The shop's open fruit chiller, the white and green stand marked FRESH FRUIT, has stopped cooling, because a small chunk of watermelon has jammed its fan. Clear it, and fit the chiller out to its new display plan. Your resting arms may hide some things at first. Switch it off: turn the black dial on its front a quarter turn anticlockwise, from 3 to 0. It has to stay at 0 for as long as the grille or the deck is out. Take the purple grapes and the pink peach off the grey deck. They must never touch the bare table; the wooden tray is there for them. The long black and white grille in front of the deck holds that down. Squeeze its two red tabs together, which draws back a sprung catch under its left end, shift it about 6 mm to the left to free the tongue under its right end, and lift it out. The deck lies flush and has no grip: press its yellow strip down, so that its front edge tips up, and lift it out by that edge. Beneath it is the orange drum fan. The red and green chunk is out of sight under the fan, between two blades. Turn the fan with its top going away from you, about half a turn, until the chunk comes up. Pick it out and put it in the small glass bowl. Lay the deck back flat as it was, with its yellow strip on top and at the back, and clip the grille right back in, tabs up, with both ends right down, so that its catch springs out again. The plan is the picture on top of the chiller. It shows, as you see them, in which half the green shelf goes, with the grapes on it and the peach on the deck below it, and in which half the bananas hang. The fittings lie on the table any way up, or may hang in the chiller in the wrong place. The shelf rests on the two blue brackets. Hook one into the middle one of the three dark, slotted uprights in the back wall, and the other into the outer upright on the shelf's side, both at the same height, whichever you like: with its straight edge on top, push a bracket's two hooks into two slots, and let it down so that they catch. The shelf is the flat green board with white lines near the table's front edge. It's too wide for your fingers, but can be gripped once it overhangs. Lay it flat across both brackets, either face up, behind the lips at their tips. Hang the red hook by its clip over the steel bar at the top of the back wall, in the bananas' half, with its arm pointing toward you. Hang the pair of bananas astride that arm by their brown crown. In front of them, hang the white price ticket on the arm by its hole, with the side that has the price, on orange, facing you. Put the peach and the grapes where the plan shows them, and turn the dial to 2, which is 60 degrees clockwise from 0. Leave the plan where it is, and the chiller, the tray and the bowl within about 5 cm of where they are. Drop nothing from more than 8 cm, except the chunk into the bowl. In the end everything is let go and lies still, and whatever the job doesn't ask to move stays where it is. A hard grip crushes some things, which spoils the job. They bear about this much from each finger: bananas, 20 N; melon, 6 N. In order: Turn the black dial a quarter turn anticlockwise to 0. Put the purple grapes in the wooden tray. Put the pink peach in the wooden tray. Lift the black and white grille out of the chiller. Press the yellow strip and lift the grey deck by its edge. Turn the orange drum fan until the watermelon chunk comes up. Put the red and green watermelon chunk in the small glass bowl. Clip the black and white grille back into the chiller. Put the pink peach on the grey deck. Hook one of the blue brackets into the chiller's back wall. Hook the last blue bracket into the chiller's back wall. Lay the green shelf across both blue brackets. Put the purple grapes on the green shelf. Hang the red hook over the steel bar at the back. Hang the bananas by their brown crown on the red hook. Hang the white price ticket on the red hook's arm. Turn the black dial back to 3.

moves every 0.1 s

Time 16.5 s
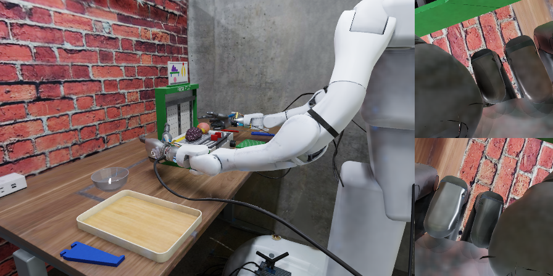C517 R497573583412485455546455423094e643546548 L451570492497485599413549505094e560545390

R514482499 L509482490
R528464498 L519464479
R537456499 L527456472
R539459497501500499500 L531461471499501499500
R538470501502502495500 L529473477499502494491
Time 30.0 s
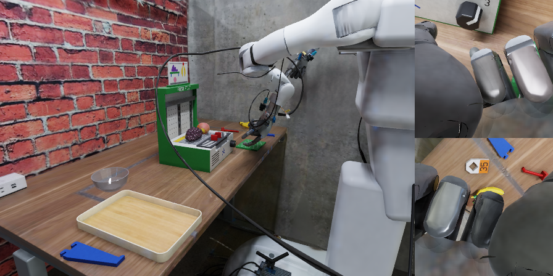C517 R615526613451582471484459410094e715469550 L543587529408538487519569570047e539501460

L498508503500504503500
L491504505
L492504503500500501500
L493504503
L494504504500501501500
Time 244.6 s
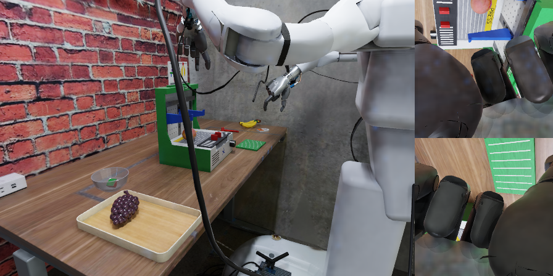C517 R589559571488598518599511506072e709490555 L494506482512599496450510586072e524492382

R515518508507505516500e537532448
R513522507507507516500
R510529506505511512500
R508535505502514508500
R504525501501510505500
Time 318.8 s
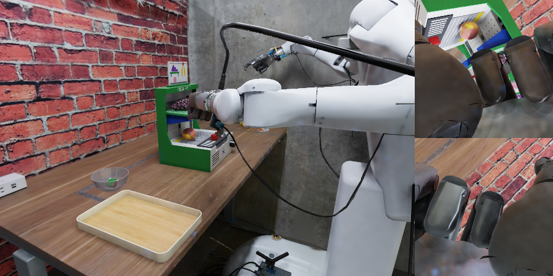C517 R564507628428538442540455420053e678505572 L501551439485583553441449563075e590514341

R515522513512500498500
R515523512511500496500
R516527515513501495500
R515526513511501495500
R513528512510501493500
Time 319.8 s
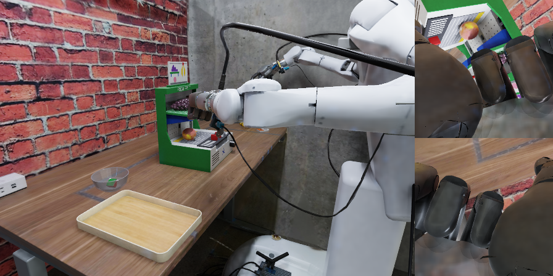C517 R577533641442574467533484407053e686510567 L501551439485583553441449563075e590514341

R507530508507501491500
R508533511508501489500
R507534510508501489500
R506534510508502486500
R506536511507502482500
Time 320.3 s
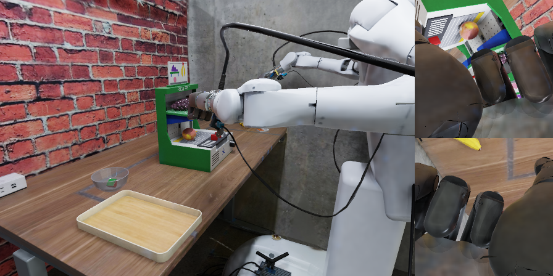C517 R580549647458588480528491404053e686507568 L501551439485583553441449563075e590514341

R504534510507502482500
R505531510506502485500
R505528507505501488500e488498506
R503516505503501493500e492505503
R501511504502501495500
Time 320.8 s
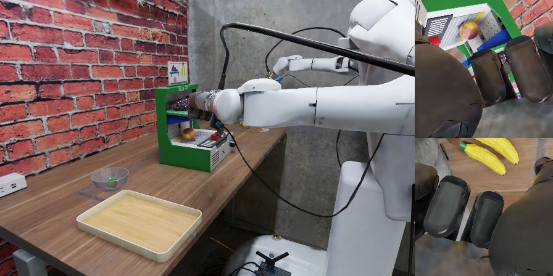C517 R581560650476596488524494403053e681503572 L501551439485583553441449563075e590514341

R500510505503501495500
R501511506503501494500
R502510505502501495500e492507502
R502508505502501496500e493512500
R500507503502501497500
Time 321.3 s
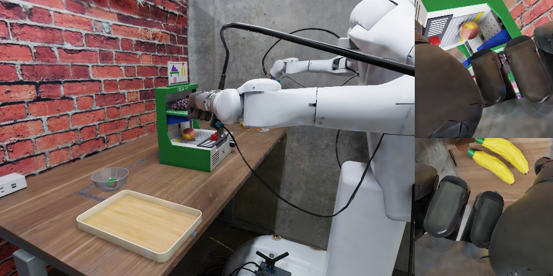C517 R582566652485599492522495403053e677504573 L501551439485583553441449563075e590514341

R500506504502501497500
R500506503502500497500
R501505504501500497500e494510500
R502503503e496511499
R499500502
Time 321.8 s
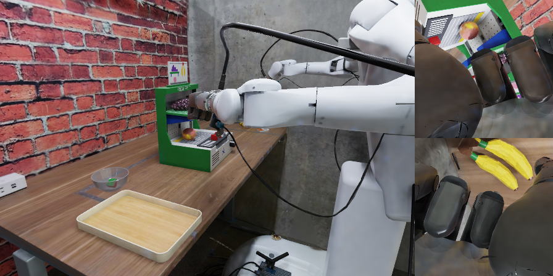C517 R582568653489599493522496403053e675507573 L501551439485583553441449563075e590514341

R500499502
hold
R502500501
R502500501
R501501501
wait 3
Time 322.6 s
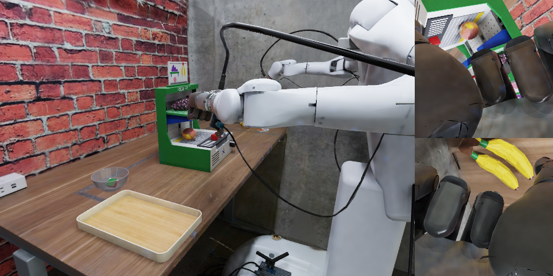C517 R582568653489599493522496402053e674507573 L501551439485583553441449563075e590514341

hold
R505508511502499497500
R511517522504499494500
R515522527504498492500
R509514516502499495500e491508501
R508513517503499495500e489511500
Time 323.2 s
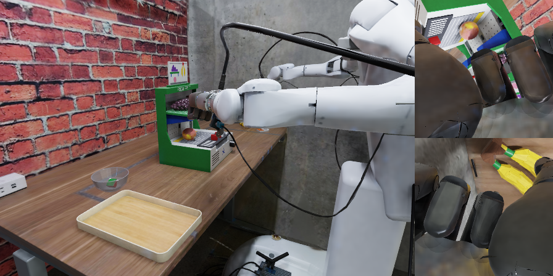C517 R587575662499600499524499403053e671507575 L501551439485583553441449563075e590514341

R507516519503498495500
R509517520503498494500
R508514516503499495500
R504508509501500497500
R502509504
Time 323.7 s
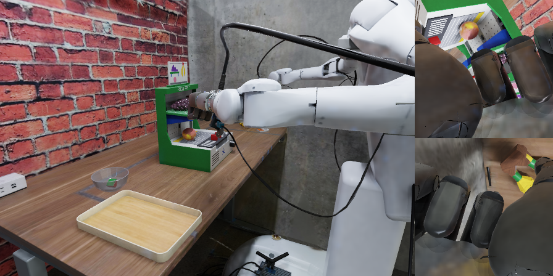C517 R591582669506600503526501403053e666510576 L501551439485583553441449563075e590514341

R501510503500499499500e495510497
R501512502e496511497
R500509501
R500505503
R501507502
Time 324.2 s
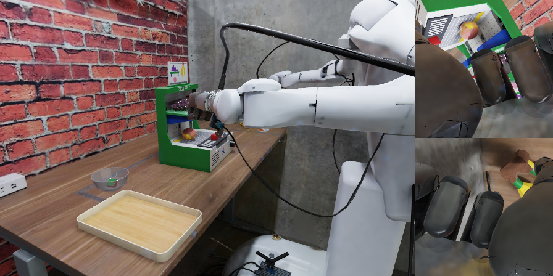C517 R591586671507600503526501404053e664513575 L501551439485583553441449563075e590514341

R501508501
R501508501501500499500
R500505501
R499502500
hold
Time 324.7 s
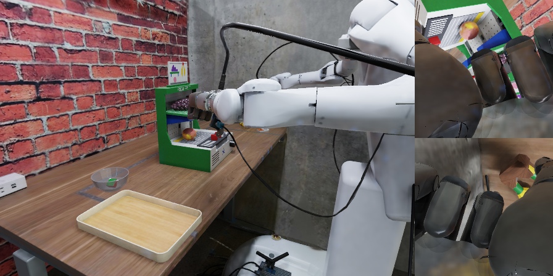C517 R592589671508600504526502404053e663514575 L501551439485583553441449563075e590514341

hold
hold
R500507500
R501514500
R502519499
R501518500
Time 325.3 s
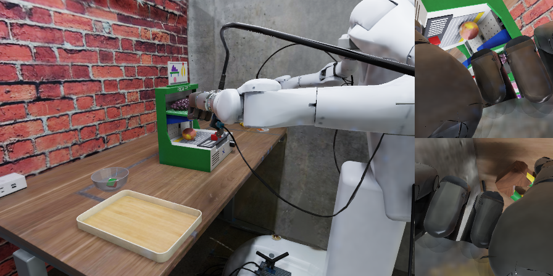C517 R592594671508600504526502404053e662516574 L501551439485583553441449563075e590514341

R500511500500500500495
R500504500500500500495
R500499500500500500491
R500499500500500500491
R500499500500500500492
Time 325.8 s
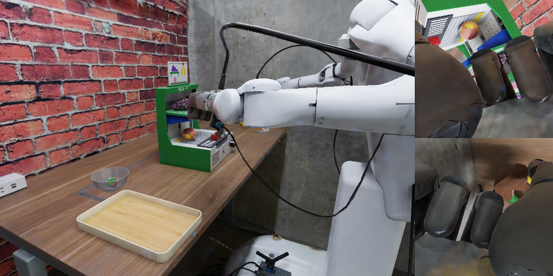C517 R592596671508600504526502403041e661517574 L501551439485583553441449563075e590514341

hold
hold
hold
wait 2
R500500500500500500495
R500501500500500500495
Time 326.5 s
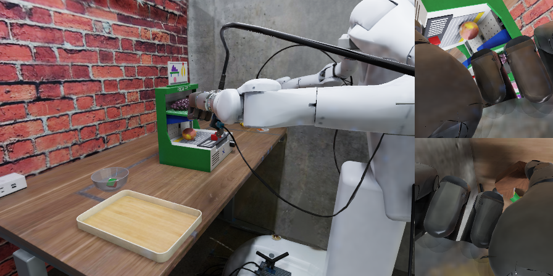C517 R592596671508600504526502404036e662516574 L501551439485583553441449563075e590514341

hold
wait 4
R500489500
R500477500
R499468502
R499467502
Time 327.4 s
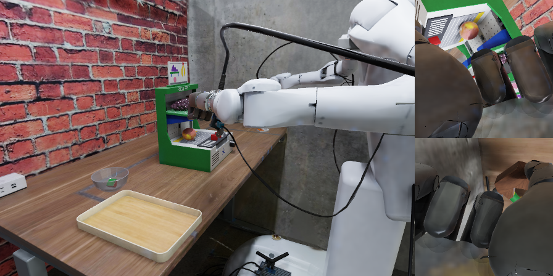C517 R592588671508600504526501403036e664513575 L501551439485583553441449563075e590514341

R500468501
R500468501
R499480501
R499492501
hold
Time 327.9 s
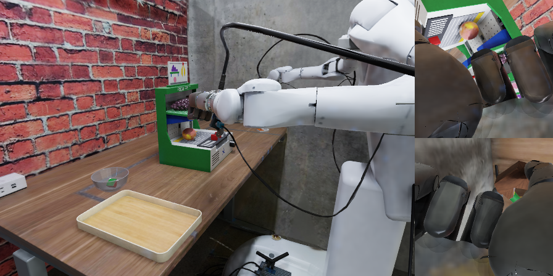C517 R592579671508600504526502404036e666509576 L501551439485583553441449563075e590514341

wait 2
R494494487503496499500 L503497513502501498500
R488488474506492497500 L506493526503502496500
R485486467507489496500 L508492534503503496500
R491492477504493497500 L506494524502503498500
R493493477504493498500e513507492 L506494524502503497500
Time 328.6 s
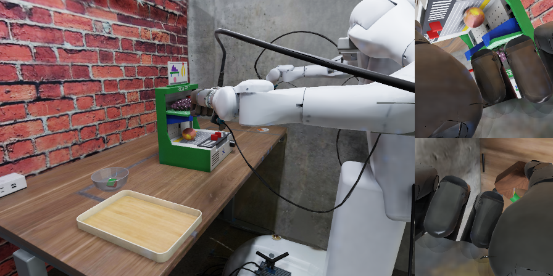C517 R587574660511599513538508408036e673507574 L504548449491582557439450562075e586514342

R490489473506491498500e516510490 L506492529502502496500
R486487467507489499500 L508492534503503496500
R491491477505493500500 L507494524502503497500
R492492477505493500500 L506494524502503497500
R489490472506491500500 L506492529503502496500
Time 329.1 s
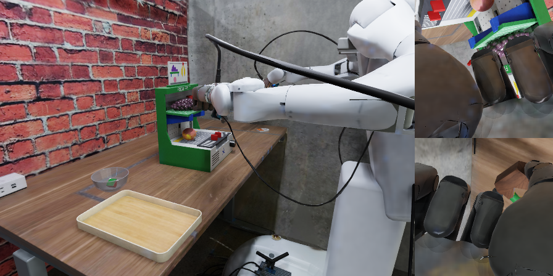C517 R583570649510597523549515414036e679509570 L506546460498580560438452562075e580513343

R486488466507489500500 L509491535503503495500
R492493478505493500500e509507493 L507494523502503497500
R492494478505492500500e509508492 L506494524502503498500e487504507
R489491473506490501500 L506492530503502496500e484505509
R486488467507489501500 L508490536503503496500
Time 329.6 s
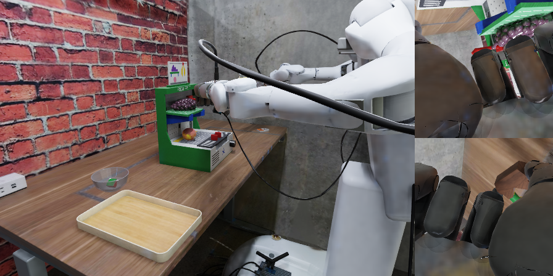C517 R577565636505594535563524426036e685511566 L509543474506577564436454562075e573514346

R488489467507489502500 L509490537503503496500
R487490466508489502500 L509490537503503495500
R489492468508489502500 L509490536503504496500
R488492468508489502500 L509489536503504496500
R489493468507489502500 L509488537504503495500
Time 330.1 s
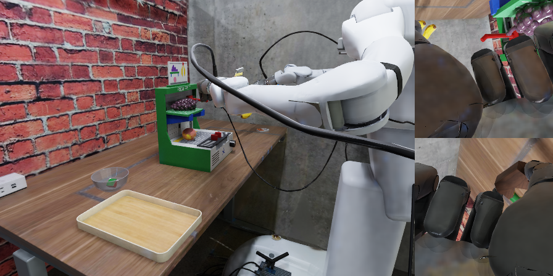C517 R571560620495588548574535443036e691512562 L513539491516573567435456562075e562517353

R488492469507490503500 L509488536504503495500
R488492469508489503500 L505492522503502498500
R487493466509488503500 L502494509
R490496470508490502500 L500498502
R490497470508491503500 L500499501
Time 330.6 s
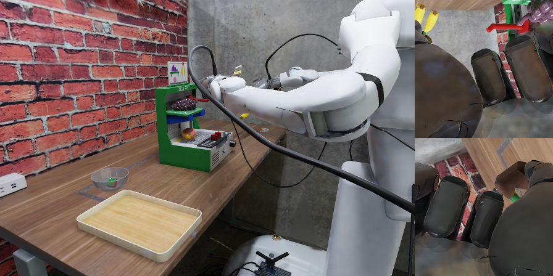C517 R563555604479578559581547466036e695511559 L515536500520569569435457562075e559521358

R488494468509489503500
R490497472507491502500
R490496473508491502500
R487494469511489503500
R489496473508491502500
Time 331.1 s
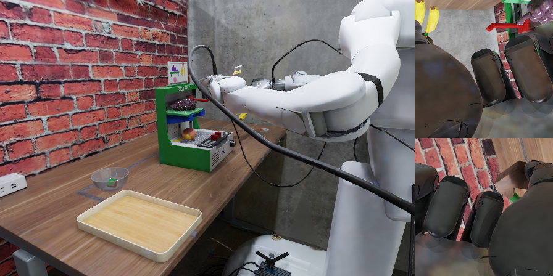C517 R558552592466567566583555487036e696511559 L515536500520569569435456562075e559521358

R489498473508491502500
R486494470511489503500
R489497476508491502500
R489496477509491501500
R485492473513489502500
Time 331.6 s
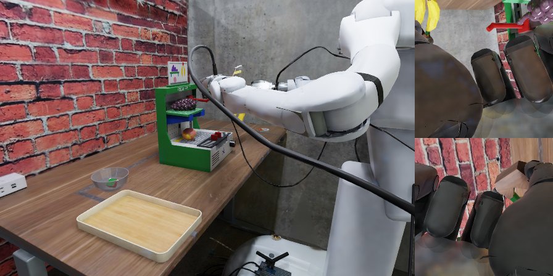C517 R551549578452553570581557513036e695510560 L515536500520569569435456562075e559521358

R488494479509492502500
R488496480509492501500e496508499
R485493475513490501500e494509500
R489494482509493501500
R488494481509492501500
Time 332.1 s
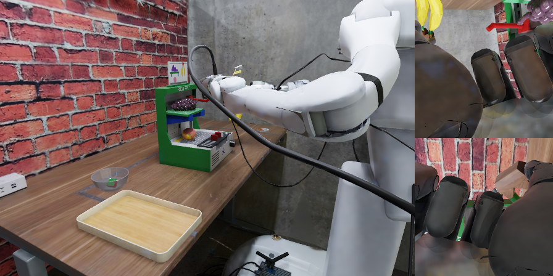C517 R546547567441540570577554534036e691512562 L515536500520569569435456562075e559521358

R483492475513489500500
R480492470515487499500e489505505
R480490471515487500500e490507503
R480488472515487500500
R480488472515487499500
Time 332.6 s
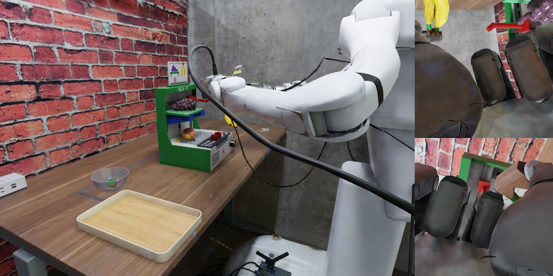C517 R536544554427524563567540562036e685513565 L515536500520569569435456562075e559521358

R480488473515487497500
R480488473515487497500e485504506
R479486474516487497500e485509504
R479486475515487497500
R478484476514487497500
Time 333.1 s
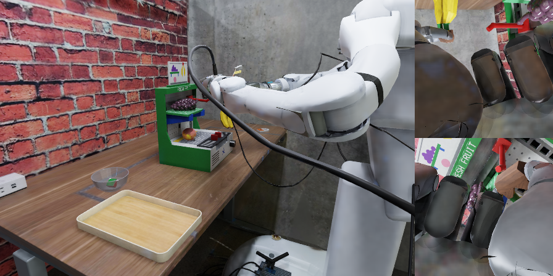C517 R527541541415516550552516584036e677513570 L515536500520569569435456562075e559521358

R479485477514487496500
R476486485512489497500e472511506
R475487493509493499500e474516502
R479490498505496500500
R484493501502498500500
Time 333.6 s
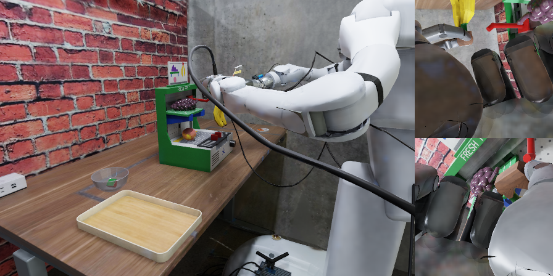C517 R517537535409514540540500592036e665516573 L515536500520569569435456562075e559521358

R486496504
R488497505
R490497504
R491498504
R492498503
